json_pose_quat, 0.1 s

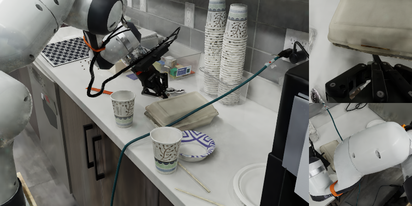R 654 360 64, 41 -47 -78, -91 -18 -37, 0. Camera -17 -593 620, 49 75 -44, 84 -54 0
{"arm": {"position": [0.654, 0.360, 0.064], "rotation": [0.035, 0.695, -0.638, 0.330], "gripper": 0.000}}

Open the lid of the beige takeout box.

{"arm": {"position": [0.656, 0.361, 0.064], "rotation": [0.040, 0.694, -0.639, 0.331]}}
